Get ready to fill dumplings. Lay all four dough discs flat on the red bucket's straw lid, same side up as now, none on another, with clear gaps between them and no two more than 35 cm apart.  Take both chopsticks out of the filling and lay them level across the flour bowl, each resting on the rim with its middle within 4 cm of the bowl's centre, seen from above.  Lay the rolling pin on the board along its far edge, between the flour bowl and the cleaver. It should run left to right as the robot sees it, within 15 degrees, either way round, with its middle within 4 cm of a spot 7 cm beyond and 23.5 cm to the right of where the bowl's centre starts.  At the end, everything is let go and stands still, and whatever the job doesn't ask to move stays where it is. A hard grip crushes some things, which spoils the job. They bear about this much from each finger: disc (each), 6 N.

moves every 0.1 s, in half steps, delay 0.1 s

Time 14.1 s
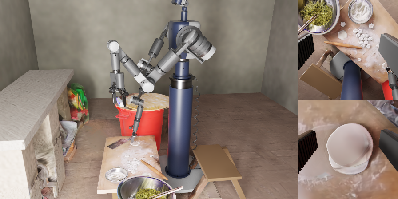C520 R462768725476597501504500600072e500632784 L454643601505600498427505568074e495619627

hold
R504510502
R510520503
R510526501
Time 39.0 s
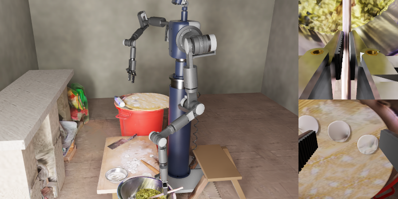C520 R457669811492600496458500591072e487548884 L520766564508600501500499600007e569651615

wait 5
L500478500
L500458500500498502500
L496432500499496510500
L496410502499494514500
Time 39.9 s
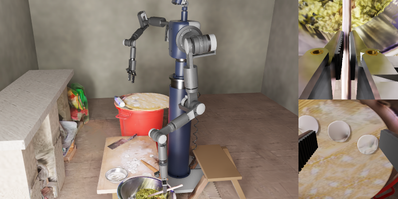C520 R457669811492600496458500591072e487548884 L519757563505600500499500600007e571651618

L468408517498492518500
L440410534498490522500e518498540
L412446551498492520500e494500536
L399484560499496514500
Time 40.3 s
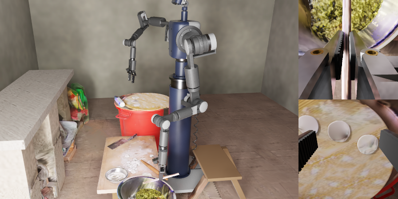C520 R457669811492600496458500591072e487548884 L508740568492600498492501600007e573651626

L389502567501496512500
L385506567501494512500
L386508569501494512500e467500509
L386508569501496512500e474502495
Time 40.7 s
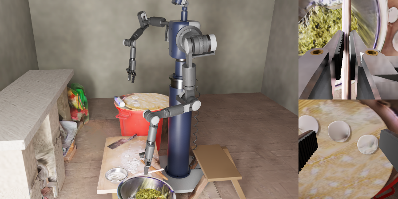C520 R457669811492600496458500591072e487548884 L484741583482598497486500599007e564651632

L391508563499500512500
L389506565499498512500
L388508569501496512500e456498495
L386508569501496512500e458500480
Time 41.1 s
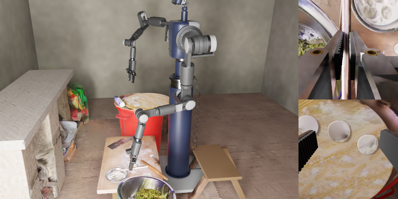C520 R457669811492600496458500591072e487548884 L460743596473596496483499598007e556650634

L404534552497498510500
L415558546499496508500
L451566531e464498462
L480564514e479502448
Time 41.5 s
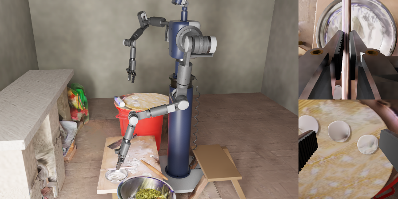C520 R457669811492600496458500591072e487548884 L442753607467594495480498598007e548649631

L499536494
L502510496
hold
hold
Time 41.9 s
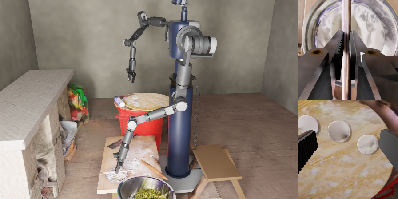C520 R457669811492600496458500591072e487548884 L443758606469595495481499598007e545649626

hold
L500516500
L500532500
L502530500
L500522498e497500470
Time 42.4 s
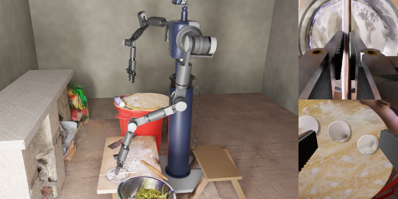C520 R457669811492600496458500591072e487548884 L443763607468595495481499598007e544649625

L500512500e503502472
L503504494
hold
hold
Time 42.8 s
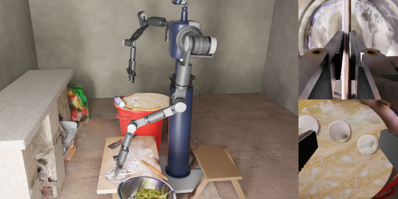C520 R457669811492600496458500591072e487548884 L442764606468595494481499598007e543649622

hold
L502500500500502500520
L500500500500502500520
L500500498500500500515
